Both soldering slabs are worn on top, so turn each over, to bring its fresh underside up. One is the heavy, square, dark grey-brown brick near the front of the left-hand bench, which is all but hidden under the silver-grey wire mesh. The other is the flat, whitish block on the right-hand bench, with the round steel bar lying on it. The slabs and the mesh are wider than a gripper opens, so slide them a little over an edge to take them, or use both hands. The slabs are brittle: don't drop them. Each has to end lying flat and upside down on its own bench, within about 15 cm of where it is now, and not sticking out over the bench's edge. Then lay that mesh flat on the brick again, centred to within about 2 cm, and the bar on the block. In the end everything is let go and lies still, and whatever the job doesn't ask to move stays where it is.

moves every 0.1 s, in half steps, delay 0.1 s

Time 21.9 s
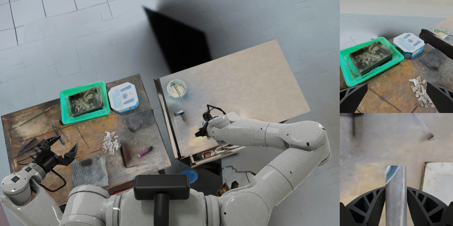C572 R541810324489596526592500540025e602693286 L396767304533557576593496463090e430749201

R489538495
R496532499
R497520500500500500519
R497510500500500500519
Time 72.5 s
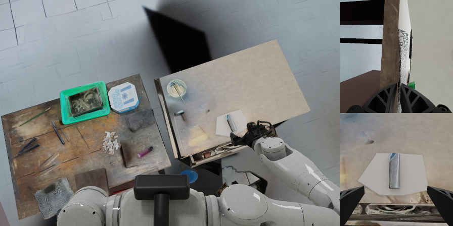C572 R581791320479581555593500536088e620685232 L378813234450524583488403520012e440723174

L502502497
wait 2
L501494498
L502484501
L498462506
L493442510503500502490
L490430515507500505490
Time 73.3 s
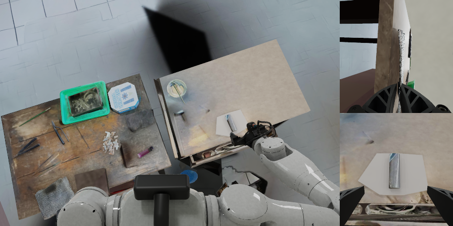C572 R581791320479581555593500536088e620685232 L378807235450524583487403521010e442719172

L489428519505500503491
L490442515505500503492e527474489
L490458510504500505492e529490496
L494478505
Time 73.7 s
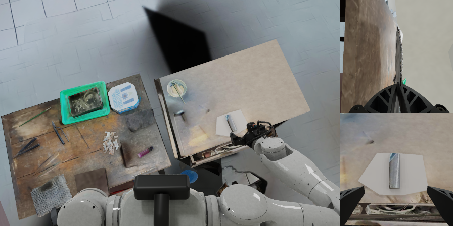C572 R581791320479581555593500536088e620685232 L377797238450522584489403519009e445713169

L495486507
L498492503
L497492505
L495492504
L495492504
L498496503
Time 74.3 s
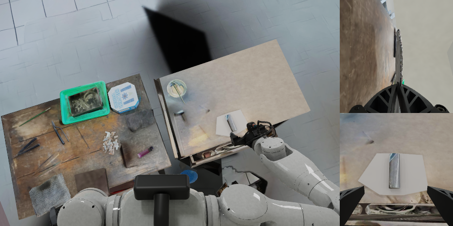C572 R581791320479581555593500536088e620685232 L377796238450521584489402519009e446713169

L498496503
hold
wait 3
L516500501500502500492
L531502505500506500492
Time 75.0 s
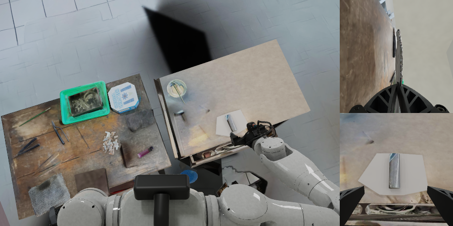C572 R581791320479581555593500536088e620685232 L377795239450520584490402518009e447712169

L566506507501514498492
L591506510501518498492
L605508510498520499492e545496502
L611506512500522500492e549498503
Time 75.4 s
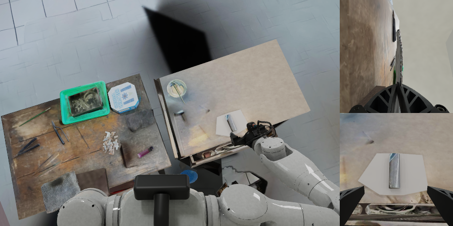C572 R581791320479581555593500536088e620685232 L394796241462520590492402519009e449711169

L603506506502520501492
L600512507501520498492
L576524497498514499492
L554534489498508499492e513520509
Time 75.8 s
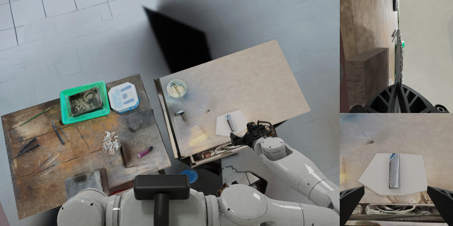C572 R581791320479581555593500536088e620685232 L413798242475519595495402519009e455712170

L527538489500504500507e508532513
L511538495
L504536498498500499525
L502530501498500499524
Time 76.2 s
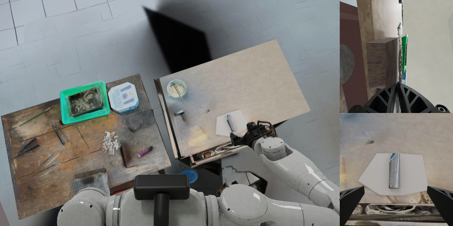C572 R581791320479581555593500536088e620685232 L416804241476519595496402518014e455716171

L502516501500500500515
L503508502
L503504502
L503502502
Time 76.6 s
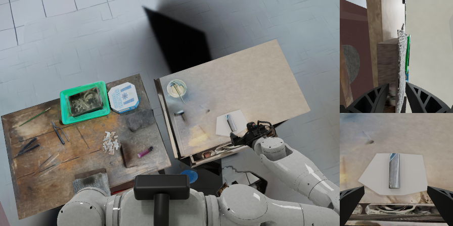C572 R581791320479581555593500536088e620685232 L416807241476519595495402518033e455719172

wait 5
L507500483
L512498465
L511500464498500499491
L508500471498500499491
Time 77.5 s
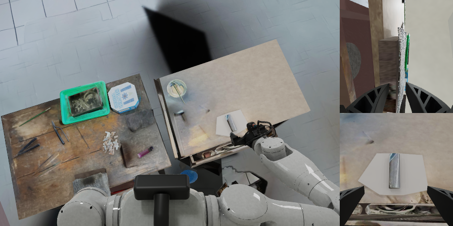C572 R581791320479581555593500536088e620685232 L418807238476519595496402518031e455718172

L503500485500500500480
L502502494500500500485
L498500506500500500490
L496500517
